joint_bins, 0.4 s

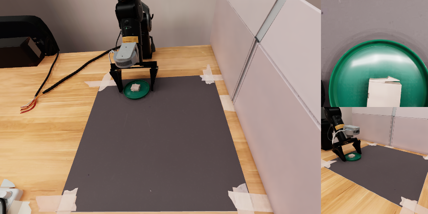R joints 1 72 -5 12 -5 -10, 207 -1 12, 54 0 -84, 0 -100 0, 99. Camera 580 120 370, -62 -8 -78, -3 100 -8

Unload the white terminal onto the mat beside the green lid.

125 121 86 77 218 176 245
